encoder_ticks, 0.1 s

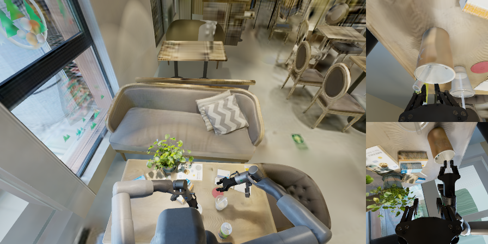R joints 109 78 -122 -101 -118 -22 -60, 371 -227 301, 5 71 -70, -94 28 22, 40. L joints -84 16 111 -91 125 -34 41, 282 -86 157, -28 -39 -87, 93 -32 -16, 19. Camera -54 9 1356, 69 -2 -73, -4 -100 0
3287,2939,661,900,708,1802,1368,40,1088,2233,3307,1016,3474,1658,2511,19

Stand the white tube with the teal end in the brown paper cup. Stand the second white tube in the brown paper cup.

3287,2939,661,900,708,1802,1368,40,1022,2266,3274,973,3449,1628,2551,50
